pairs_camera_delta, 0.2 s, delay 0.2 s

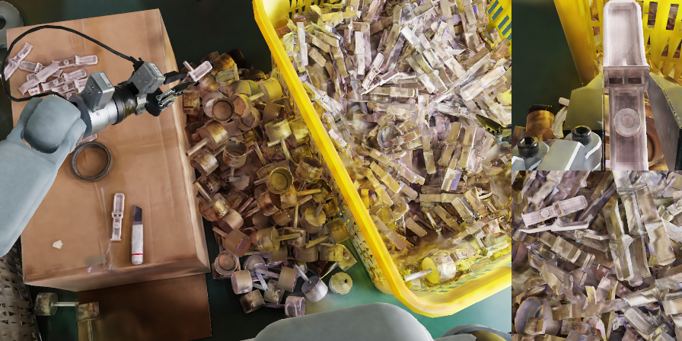R 445 -128 987, -44 -50 74, 83 -54 13, 101. L -136 -182 1071, 68 -37 64, 59 79 -17, 21. Camera 1105, 0 -28 -96

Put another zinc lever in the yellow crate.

L: position x=+180 y=-60 z=+21 rotation rx=+0.0 ry=+2.8 rz=-1.5 grip=-21
